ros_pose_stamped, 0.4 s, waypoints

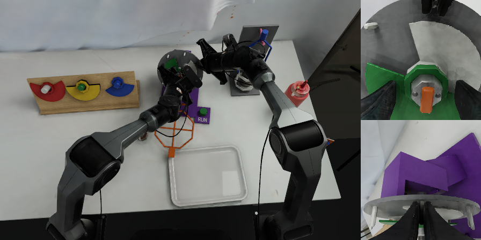R 521 -81 185, 48 52 -70, -48 -51 -71, 5. L 494 -7 150, 85 -12 -52, -48 -59 -65, 57. Camera -5 -8 871, 42 0 -91, -2 -100 -1
right_pose: {position: {x: 0.5207, y: -0.0808, z: 0.1849}, orientation: {x: -0.859, y: 0.339, z: -0.138, w: 0.359}}
right_gripper: {position: 0.0050}
left_pose: {position: {x: 0.4944, y: -0.0066, z: 0.1499}, orientation: {x: -0.764, y: 0.420, z: -0.459, w: 0.171}}
left_gripper: {position: 0.0574}

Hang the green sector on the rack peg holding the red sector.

right_pose: {position: {x: 0.5225, y: -0.0837, z: 0.1843}, orientation: {x: -0.856, y: 0.345, z: -0.138, w: 0.360}}
right_gripper: {position: 0.0000}
left_pose: {position: {x: 0.4982, y: -0.0071, z: 0.1476}, orientation: {x: -0.764, y: 0.420, z: -0.460, w: 0.167}}
left_gripper: {position: 0.0578}
